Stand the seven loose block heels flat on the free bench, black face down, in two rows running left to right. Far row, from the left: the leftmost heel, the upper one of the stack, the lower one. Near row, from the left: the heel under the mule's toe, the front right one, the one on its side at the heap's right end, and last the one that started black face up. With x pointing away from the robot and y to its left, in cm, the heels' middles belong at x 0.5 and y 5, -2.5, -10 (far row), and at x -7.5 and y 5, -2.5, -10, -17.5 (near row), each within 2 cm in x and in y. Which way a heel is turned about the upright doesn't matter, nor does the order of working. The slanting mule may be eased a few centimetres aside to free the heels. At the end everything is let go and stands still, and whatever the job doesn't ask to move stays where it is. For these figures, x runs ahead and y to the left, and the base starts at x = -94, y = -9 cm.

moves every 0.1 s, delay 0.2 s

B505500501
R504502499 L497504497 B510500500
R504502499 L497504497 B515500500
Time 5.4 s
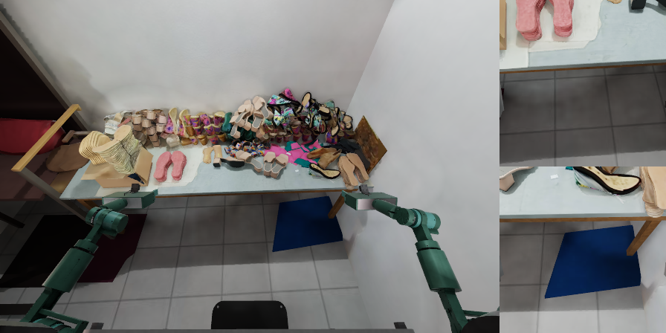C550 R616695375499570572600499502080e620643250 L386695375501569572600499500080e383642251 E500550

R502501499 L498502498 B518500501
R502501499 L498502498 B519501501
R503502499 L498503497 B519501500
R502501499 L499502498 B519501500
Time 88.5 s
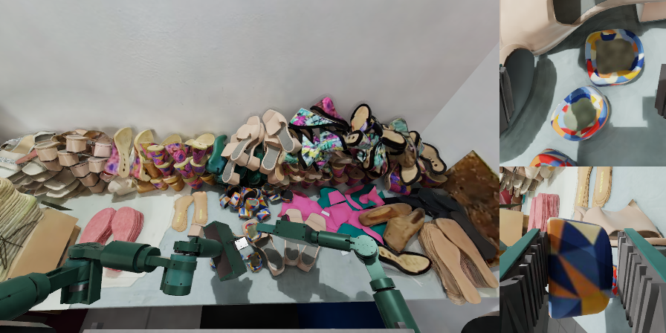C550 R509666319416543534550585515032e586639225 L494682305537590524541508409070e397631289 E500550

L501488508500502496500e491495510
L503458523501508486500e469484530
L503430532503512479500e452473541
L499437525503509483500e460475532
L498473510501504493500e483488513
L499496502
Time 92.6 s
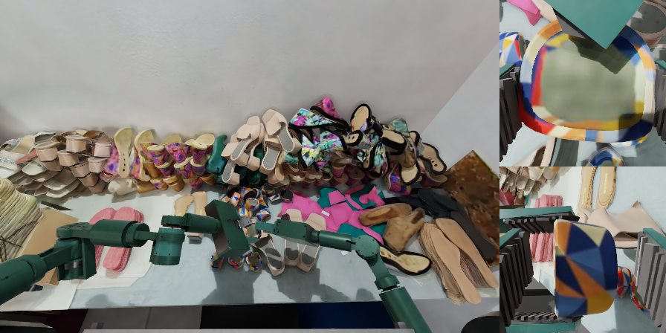C550 R509664319416542535549586515050e597641228 L503667317558578523536502407057e391625298 E500550

R509497497
R507498498
R505496498500500500531 L500499500
R503494499500500500531
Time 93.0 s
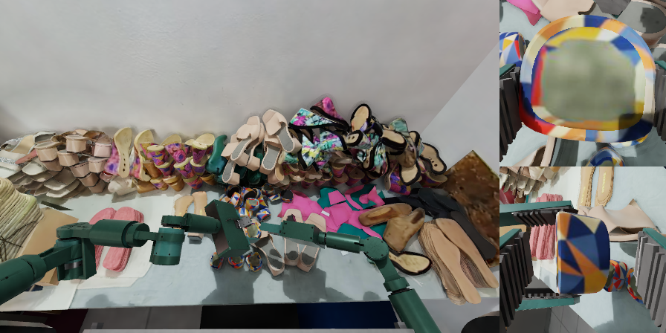C550 R513662317416542535549586515050e601641227 L503667317558578523536502407057e391625298 E500550

R502495499500500500521 L500499500
R502496499500500500510 L500498500
R502496499
R502496500 L500499500
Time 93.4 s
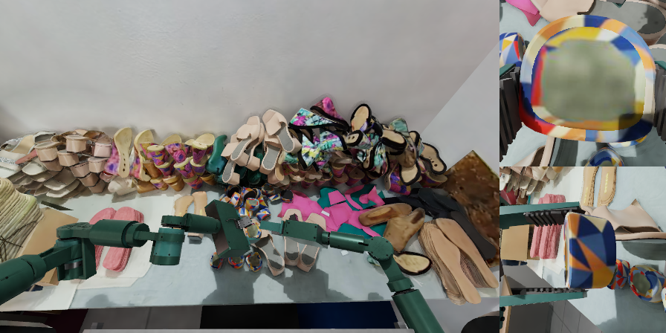C550 R514660317416542535549586515080e602641226 L503667316558578523536501407057e391625298 E500550

R502496500
R501497500 L500499500
R501497499 L500498500
R501497499
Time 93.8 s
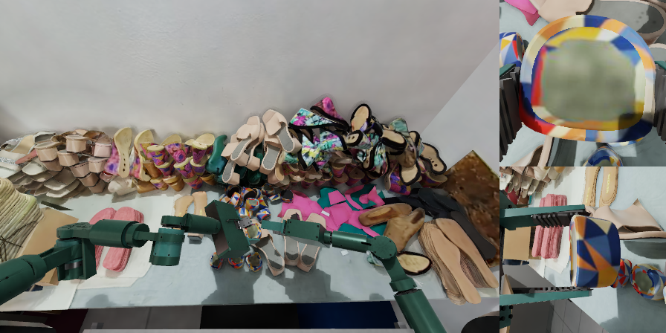C550 R515658316416542535549586515080e602641226 L503666316558578523535501406057e392625298 E500550

R502497500
R502497500 L500499500
R501497499
R501498499 L500499500
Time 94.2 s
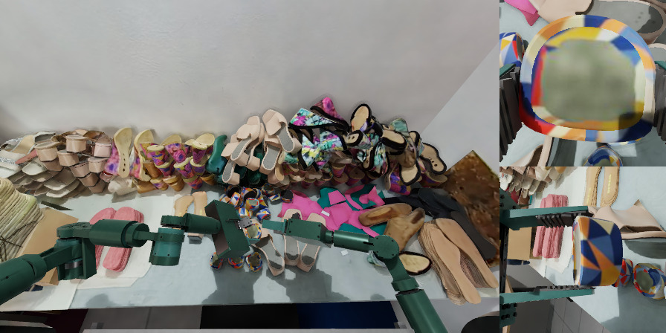C550 R515657316416542535549586515080e603641226 L503666316558578523535501406057e392625298 E500550

R502498500e505501503
R502497500e506501504 L500499500
R501497500
hold
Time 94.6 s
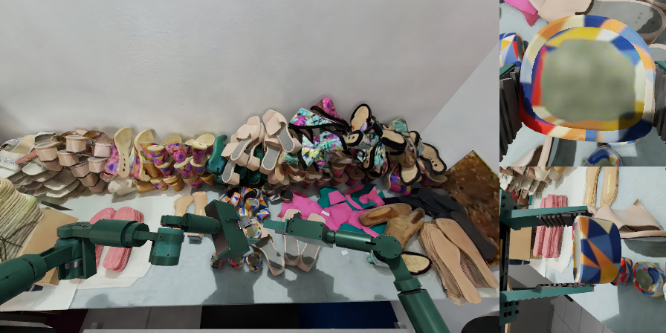C550 R516656316416542535549586515080e604641226 L503666316558578523535501406057e392625298 E500550

hold
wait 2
L489501500499500500500e489503496
L462504501498500499500e463508484
L433505501e436511470
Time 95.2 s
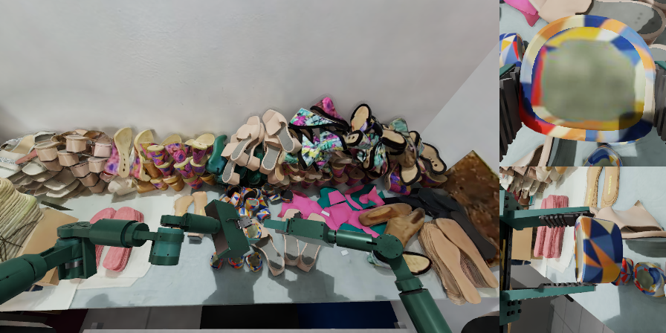C550 R517655316416542535549586515080e605641227 L502665316558578523535501406057e389625297 E500550

L417503500e425506461
L419499499501499501500e430499461
L445498498e453495472
L478501499e482497489
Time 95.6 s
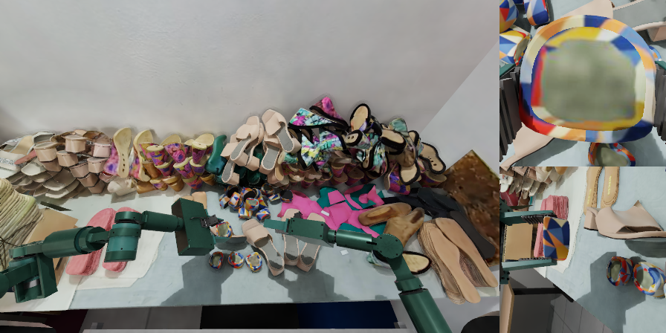C550 R517655316416542535549586515080e604641227 L474665317559578523535501406057e367628287 E500550

L495501499
hold
hold
hold
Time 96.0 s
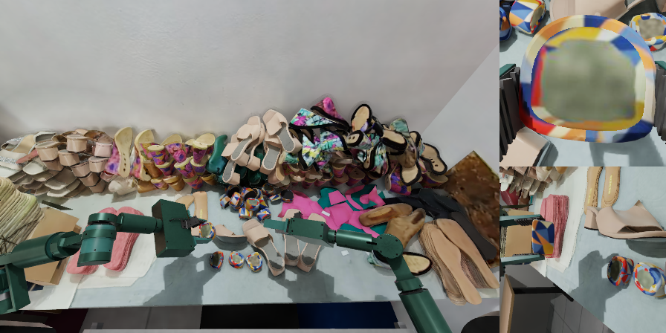C550 R517655316416542535549586515080e604641227 L465665316558578523536501407057e357627280 E500550

hold
R499504501500499498500e500501504
R495513504501498495500e500503512
R491523508502496491500e500504522
R488533512503494486500e499504532
R489539517505494482500e499504539
R493542522508493479500e500502544
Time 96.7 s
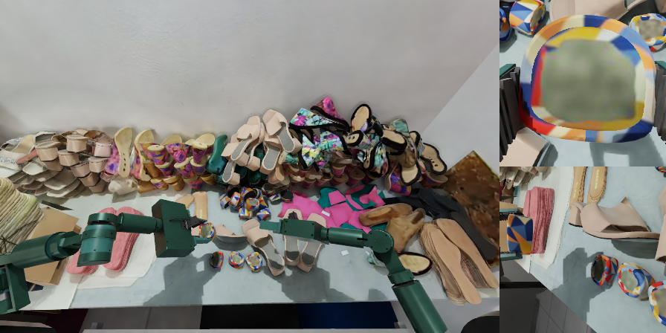C550 R514662318419550532557580519080e604642234 L465665316558578523536501407057e357627280 E500550

R499542528510492477500e500500547
R506539534512493476500e499497547
R512533538513494476500e500495544
R515524540514495478500e500493541
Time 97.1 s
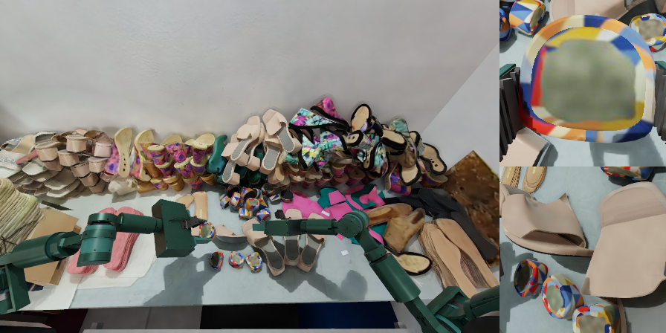C550 R512681328436570531576555534080e604642252 L465665316558578523536501407057e357627280 E500550

R517516537513496481500e500493533
R514509531510497486500e500494526
R509504519506499492500e500496515
R504502508503500496500e500499506
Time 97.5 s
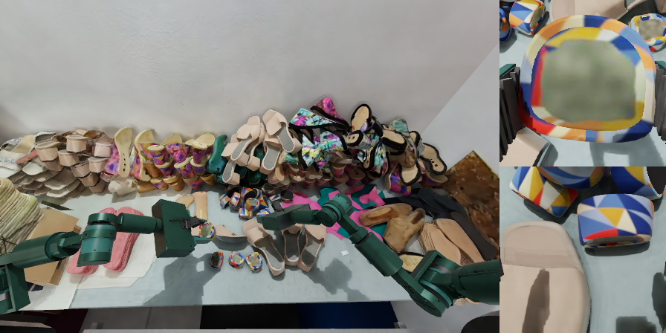C550 R518691343457580542586522546080e604640267 L465665316558578523536501407057e357627280 E500550

hold
hold
hold
hold
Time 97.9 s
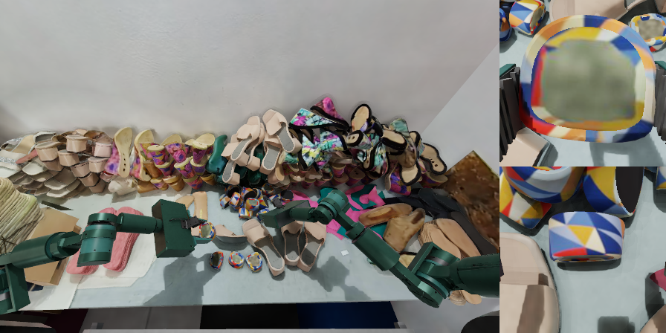C550 R520691347461581545587515547080e604639270 L465665316558578523536501407057e357627280 E500550

R501503500502500501495
R501506501504501502495
R502507500504501502495
R501506500504501501500
R501506500504502501500
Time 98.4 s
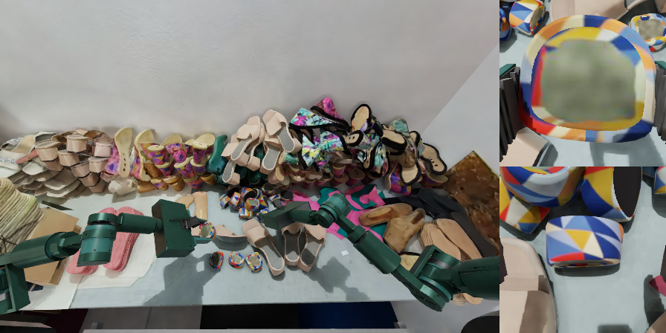C550 R520692348460578548587515547076e605640268 L465665316558578523536501407057e357627280 E500550

R501505500503501501500
R501505500502501501500
R500504501
R500504501
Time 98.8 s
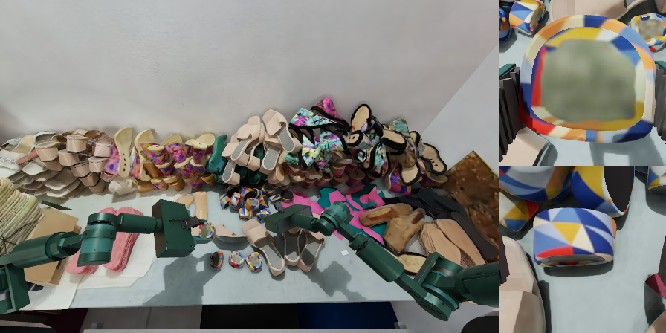C550 R521695348460575553588513546074e607640265 L465665316558578523536501407057e357627280 E500550

R499503501
R499503501
R499504501
R499504501
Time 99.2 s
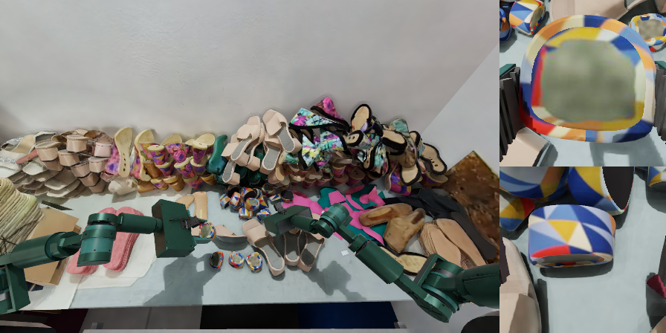C550 R521697348461575554588514546074e606641264 L465665316558578523536501407057e357627280 E500550

R499503501
R499503501
R498504501
R498503501
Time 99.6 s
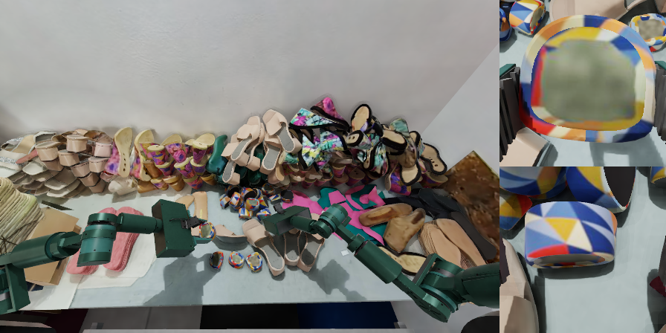C550 R521698348461575554588514546074e606641264 L465665316558578523536501407057e357627280 E500550

R499502501
hold
hold
hold
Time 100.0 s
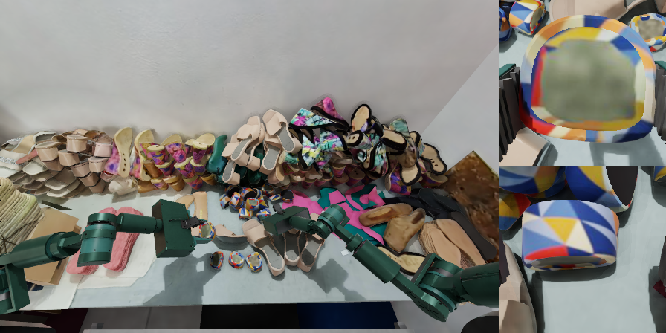C550 R520699349461575554588514546074e605641264 L465665316558578523536501407057e357627280 E500550

hold
R497501500500499501500
R493502499500499502500
R494506501
R495511503
R496508503
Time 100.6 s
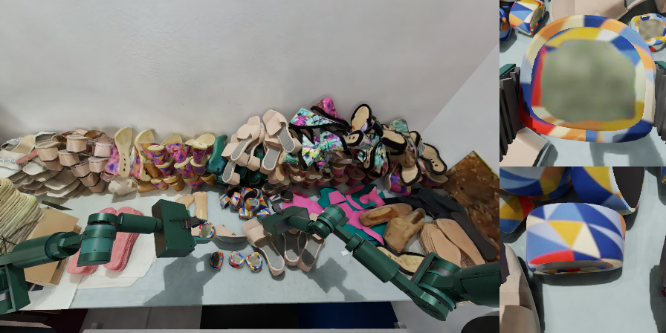C550 R519700349459574554588515546074e605640265 L465665316558578523536501407057e357627280 E500550

R497504501
R498504500
R499503501
R500501501500500500495
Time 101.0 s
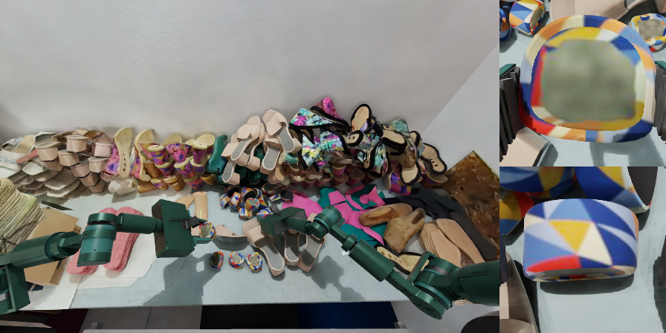C550 R517703350459574553588516546074e603640265 L465665316558578523536501407057e357627280 E500550

R500500500500500500495
R500500500500500500490
R500501500500500500490
R500501500500500500490
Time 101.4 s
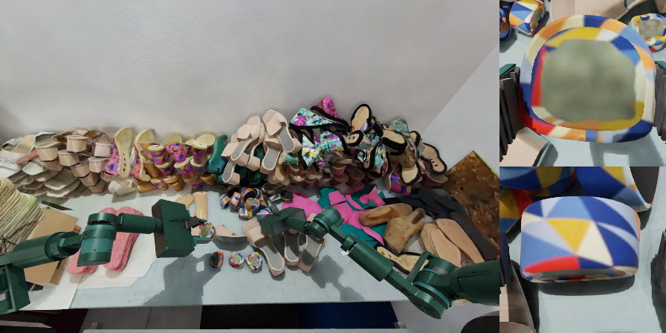C550 R517704350459574553588515546068e603640266 L465665316558578523536501407057e357627280 E500550

R500500500500500500490
R500500500500500500490
R500500500500500500490
R500501500500500500495
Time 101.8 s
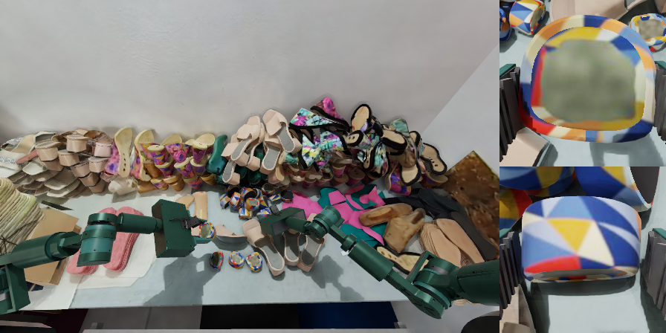C550 R517704350459574553588516546058e603640266 L465665316558578523536501407057e357627280 E500550

R500500500500500500495
R500494500500500500495
R500489500500500500505
R499487498
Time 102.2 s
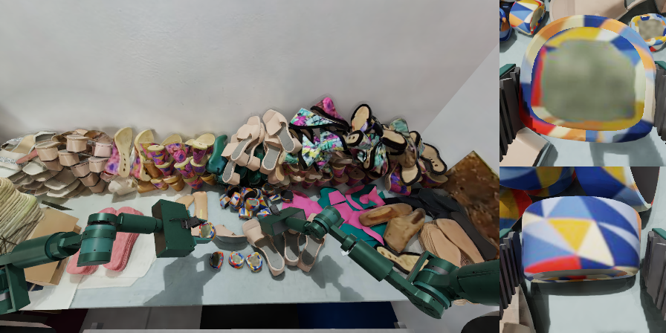C550 R517703350459574553588515546058e603640266 L465665316558578523536501407057e357627280 E500550

R498487496
R498487495
R499488495
R498488496
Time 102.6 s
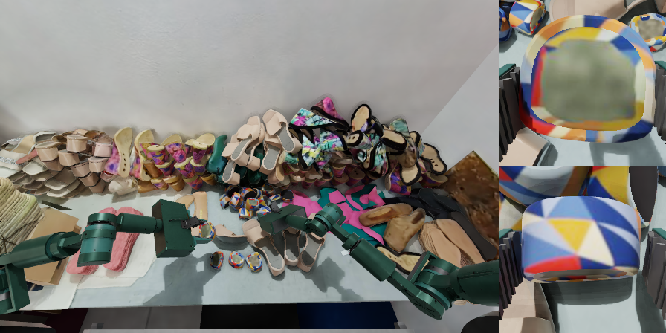C550 R516697349459574554587515546058e603640265 L465665316558578523536501407057e357627280 E500550

R498491497
R500497498
hold
hold
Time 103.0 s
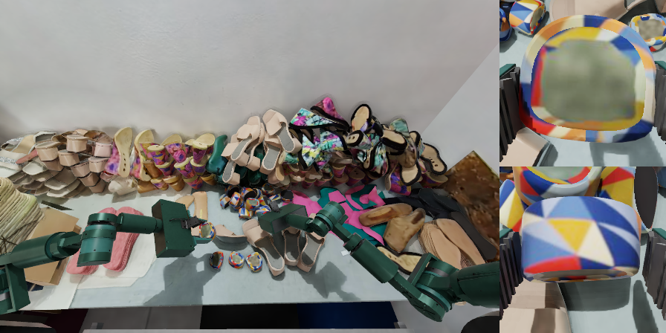C550 R516693348459574554587515547058e603640264 L465665316558578523536501407057e357627280 E500550

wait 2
R497499498499501501500e499500501
R491494493496502503500e498499503
R484488487492504506500e496498507
R478483480489506508500e495497510
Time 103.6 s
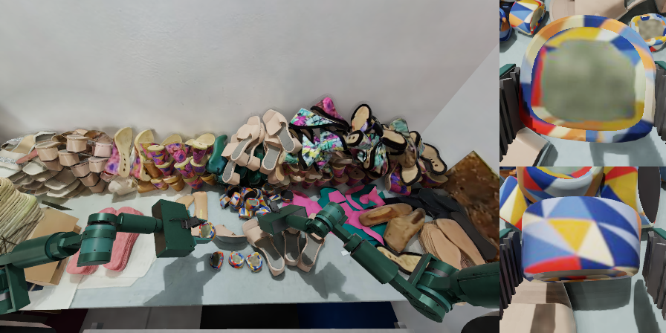C550 R515693346459574553588517545058e602640265 L465665316558578523536501407057e357627280 E500550

R475480474487506509500e494497512
R475478470486507509500e493496513
R477478467485507507500e492495514
R481479466485506506500e492495514
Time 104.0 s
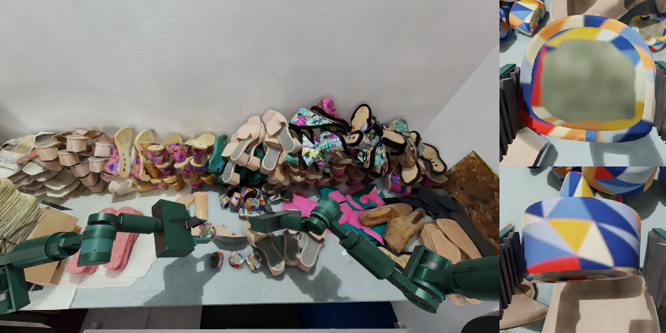C550 R506685337454577543588535532058e600639269 L465665316558578523536501407057e357627280 E500550

R485481467487506505500e493495512
R489484471489505503500e494496511
R494488478491503501500e494496508
R497493487495502500500e497498505
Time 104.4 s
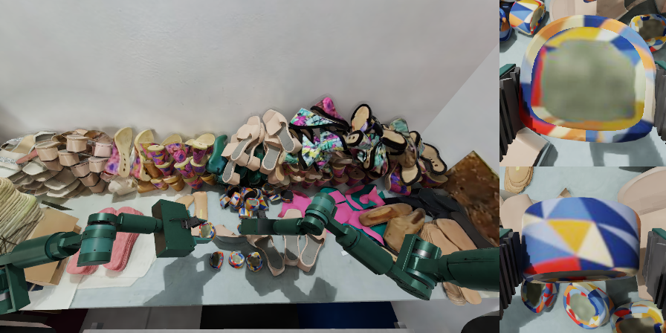C550 R498677322451581531587548514058e597637274 L465665316558578523536501407057e357627280 E500550

R498497496e499499502
hold
hold
hold
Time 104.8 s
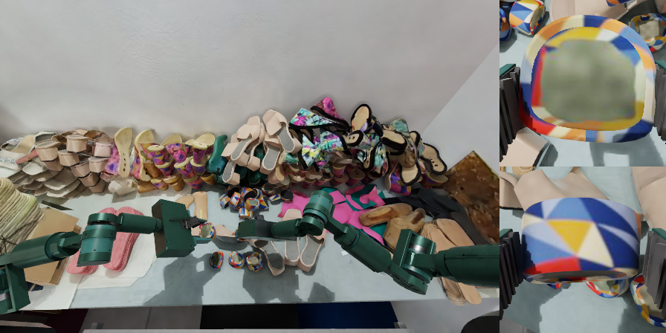C550 R496674317451583527587549509058e596636276 L465665316558578523536501407057e357627280 E500550

hold
R499503497497502501500e501502497
R497509489490507504500e498504490
R493515480481514507500e496506480
R490522471473521509500e493508472
R489525465468526510500e492508466
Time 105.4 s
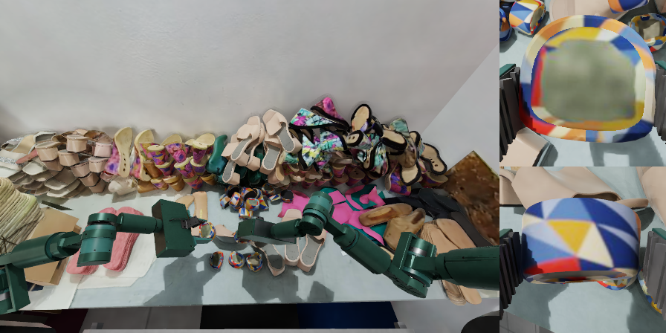C550 R495676314449583522585553496058e595637273 L465665316558578523536501407057e357627280 E500550

R488525460463529510500e491507462
R488524459460531509500e489506460
R490521462462530508500e490503462
R492519465464529506500e492502464
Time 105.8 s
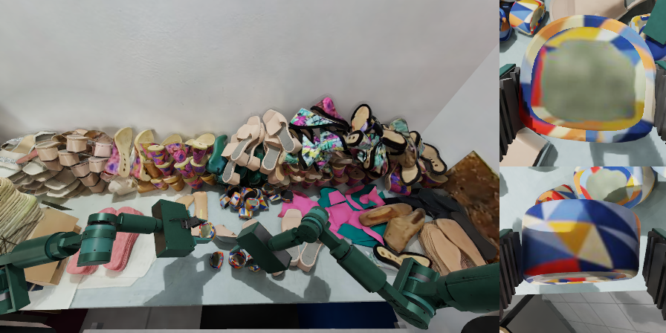C550 R491687300442581502563547438058e591640259 L465665316558578523536501407057e357627280 E500550

R493515471469525504500e492500470
R495511478476519503500e494499476
R497506487485511502500e497499486
R499502495495504501500e499500494
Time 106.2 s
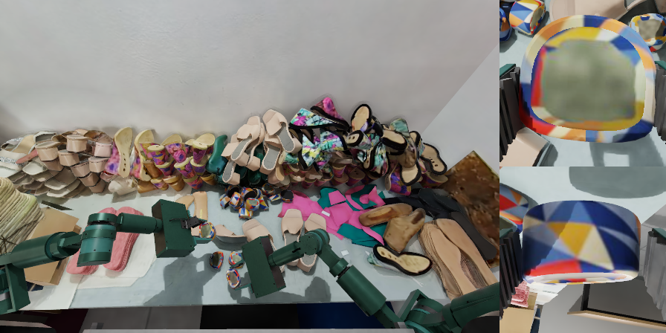C550 R487694286433573488528510404058e587641246 L465665316558578523536501407057e357627280 E500550

hold
hold
hold
hold
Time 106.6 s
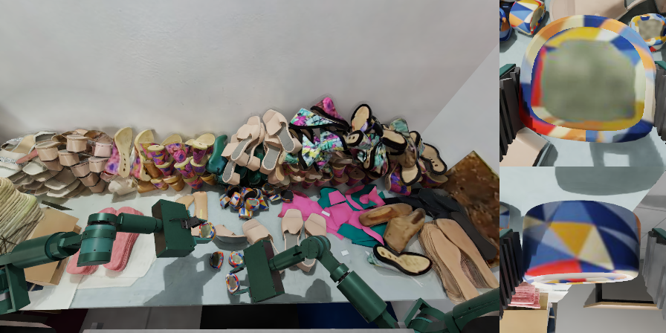C550 R487695284431571487521502402058e587640243 L465665316558578523536501407057e357627280 E500550

R500507500
R500513500
R501514500
R501513500501499500500e509502510
R500514501e510502512
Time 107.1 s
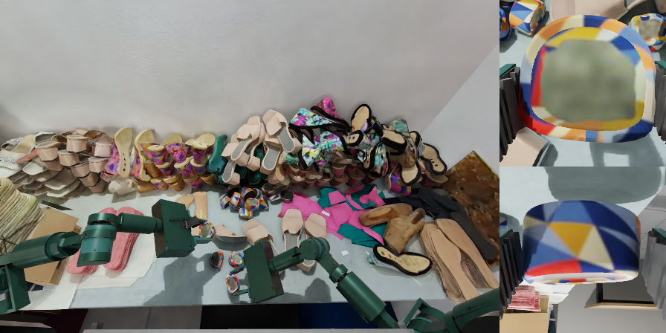C550 R486698284431571487521502402058e587641243 L465665316558578523536501407057e357627280 E500550

R501513501
R501508500
R500506500
R500504500500500500514
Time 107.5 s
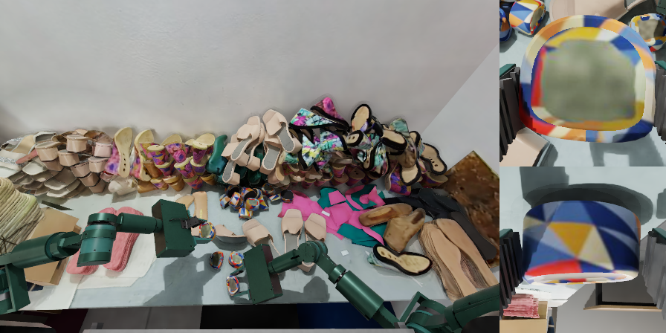C550 R486703284431571487521502402058e589641246 L465665316558578523536501407057e357627280 E500550

R500501500500500500512e503501504
R500500500500500500506e503501504
hold
hold
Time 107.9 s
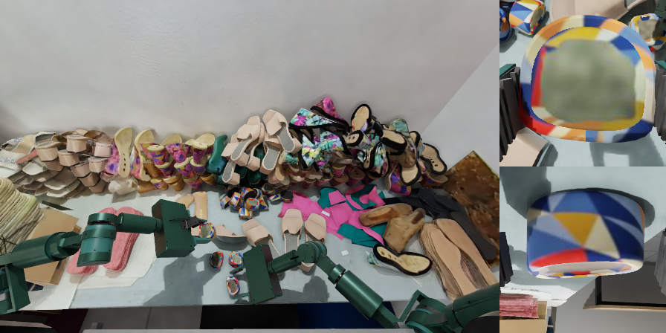C550 R486704284431571487521503402070e589641246 L465665316558578523536501407057e357627280 E500550

hold
R502495500
R504489501
R504487501
R504488501
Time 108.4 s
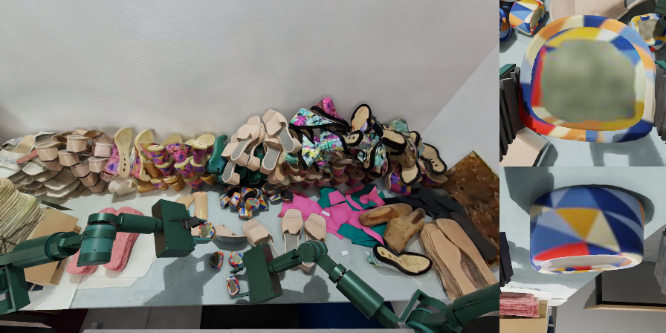C550 R486702284430571487521503402070e590641246 L465665316558578523536501407057e357627280 E500550

R504488501
R504487500e508501505
R504487500e508501506
R503492501
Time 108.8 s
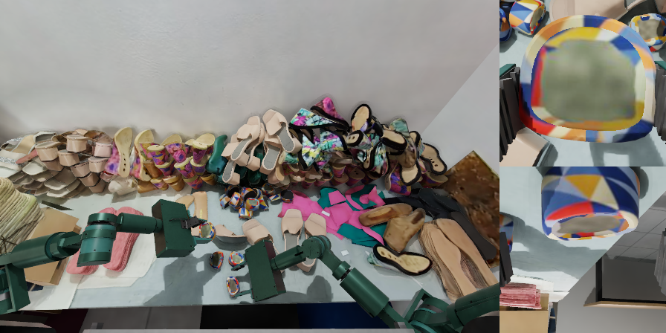C550 R488697285430571487521503402070e592641247 L465665316558578523536501407057e357627280 E500550

R501497501
hold
hold
hold
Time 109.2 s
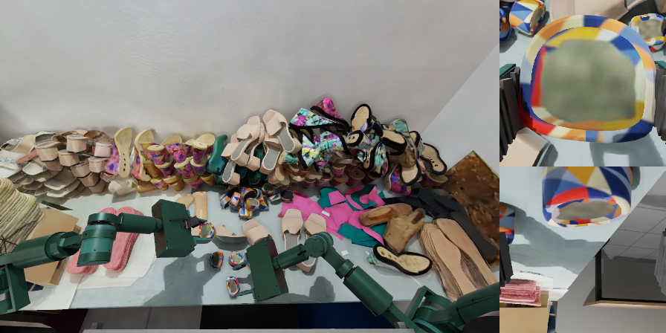C550 R489694285431571487521503402070e594642247 L465665316558578523536501407057e357627280 E500550

R504501498503497499500e502500499
R515503493510491496500e507501495
R528506489518484492500e513502489
R538506488524479489500e517502486
R545502491526477487500e520501483
R548499494526478486500e521500483
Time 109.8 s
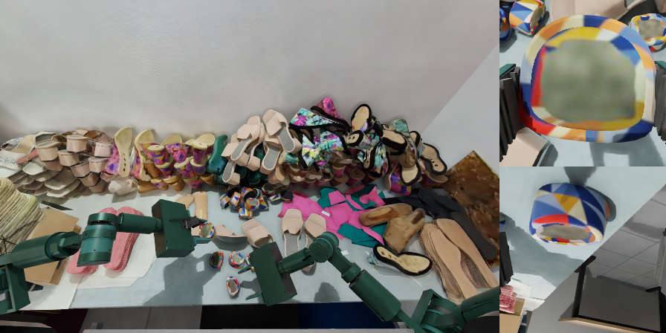C550 R497695282439578490539519410070e598642244 L465665316558578523536501407057e357627280 E500550

R543495497523481488500e519500484
R535493499517485490500e515499487
R522495501510492493500e508499493
R508499500504498497500e504500497
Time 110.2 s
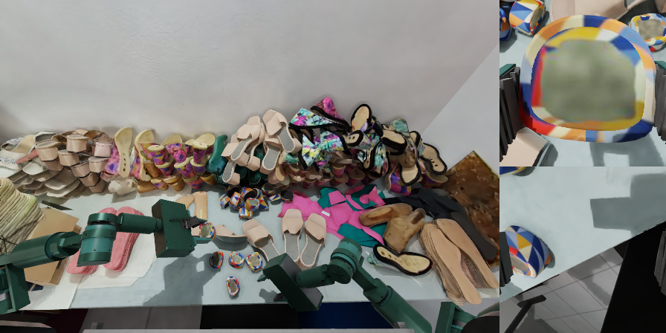C550 R516694279456590505568537437070e605642238 L465665316558578523536501407057e357627280 E500550

hold
hold
hold
hold
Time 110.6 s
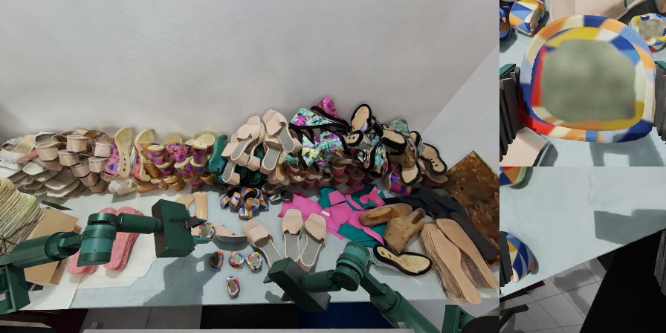C550 R520693279460591509573538443070e607642237 L465665316558578523536501407057e357627280 E500550

R502501500502497499500e503500503
R506503503509488495500e506500507
R511504507519478490500e510500510
R514502510526471487500e514500514
R514498512530467485500e517499517
R513493517532465484500e517499519
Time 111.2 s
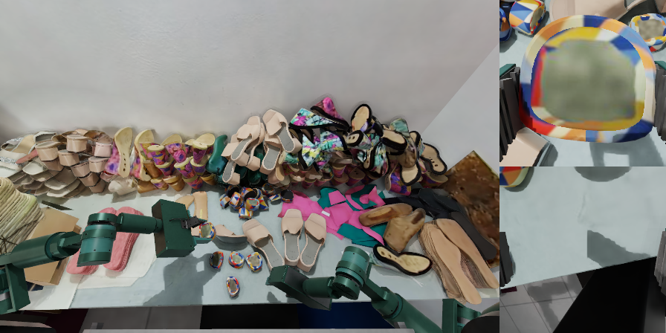C550 R523694281466592518587538470070e610642240 L465665316558578523536501407057e357627280 E500550

R510488516531466484500e516498518
R507485514528471486500e514498517
R504485510522478489500e511498514
R503490507513487493500e507499508
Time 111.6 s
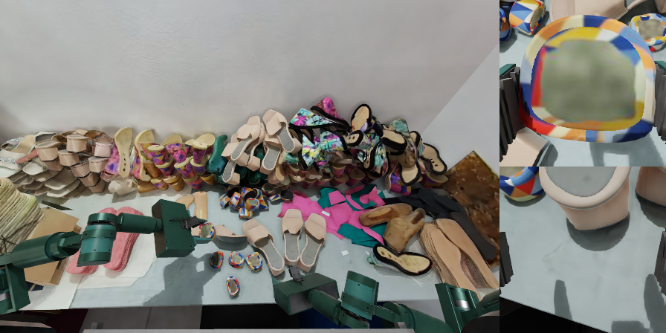C550 R528691287472585545594515531070e617641246 L465665316558578523536501407057e357627280 E500550

R501496503505495498500e503500503
R500500500
hold
hold
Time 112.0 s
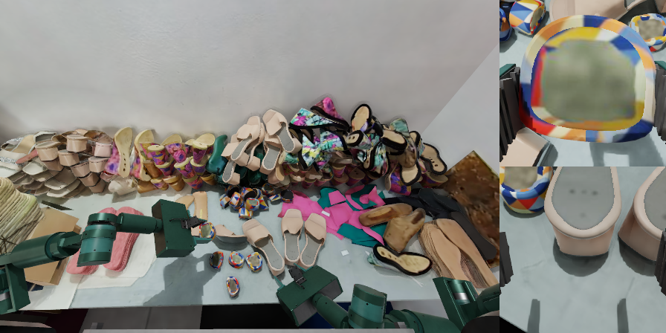C550 R529687290470579554588501548070e620641250 L465665316558578523536501407057e357627280 E500550

hold
L506507496499499501500e508503502
L522526484494498504500e526510503
L539545468490496507500e548517503
L554554454489495509500e565519501
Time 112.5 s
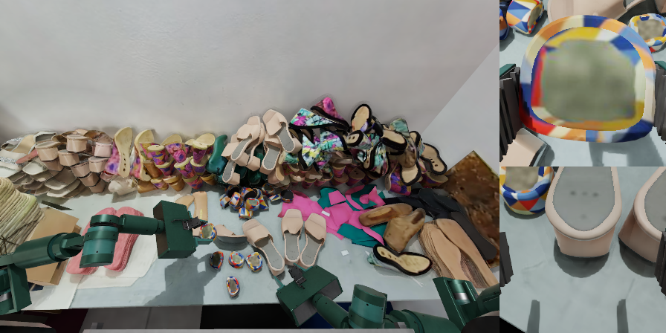C550 R529687290470579554588501548070e620641250 L467668314557579522537499407057e361628280 E500550

L561552446492496510500e576516498
L559542447497496510500e577510494
L552528456502496509500e572503492
L543515467505498506500e559499491
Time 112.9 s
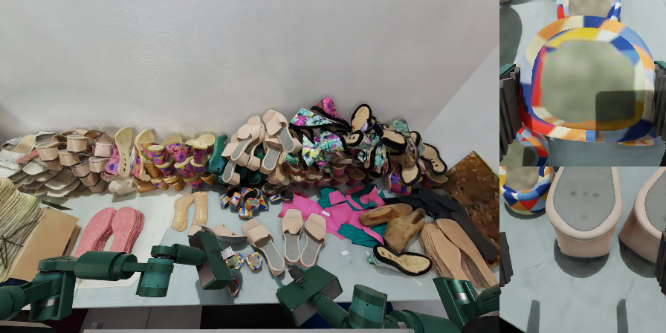C550 R529687290470579554588501548070e620641250 L489690294543589514545492411057e386635280 E500550

L527506481504499503500e535498493
L511500492e514499497
L503499499
hold
